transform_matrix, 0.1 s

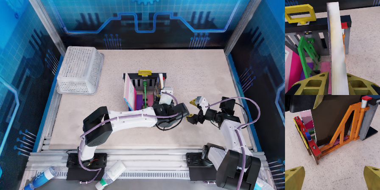R 228 -219 150, 48 79 -37, 85 -52 0, 69. L 276 -77 187, 89 4 -45, -1 -99 -11, 13. Camera -151 12 970, 49 1 -87, 0 -100 -1
right matrix: 0.197 0.853 0.484 0.228 0.316 -0.523 0.792 -0.219 0.928 -0.003 -0.372 0.150; gripper: 0.069
left matrix: 0.449 -0.011 0.894 0.276 -0.100 -0.994 0.038 -0.077 0.888 -0.107 -0.447 0.187; gripper: 0.013

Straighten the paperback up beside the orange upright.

right matrix: 0.196 0.853 0.484 0.228 0.317 -0.522 0.792 -0.219 0.928 -0.002 -0.372 0.150; gripper: 0.070
left matrix: 0.426 0.011 0.905 0.276 -0.107 -0.992 0.062 -0.073 0.899 -0.123 -0.421 0.192; gripper: 0.000
